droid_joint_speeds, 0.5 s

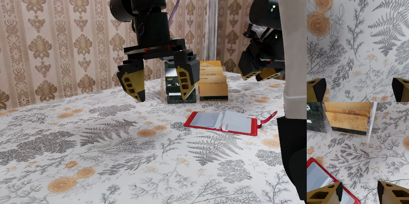R joints 57 100 67 -45 37 82, 271 -68 102, 59 -19 -79, -44 -89 -11, 41. L joints -13 107 85 -78 4 55, 298 227 109, -17 -4 -98, -91 -38 17, 79. Camera -8 536 228, 69 -65 -30, -69 -73 0

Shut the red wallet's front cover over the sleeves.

[-0.17, -0.24, -0.49, 0.54, -0.75, -0.28, 0.90, -0.48, 0.48, 0.63, -0.10, 0.06, -0.49, 0.15]
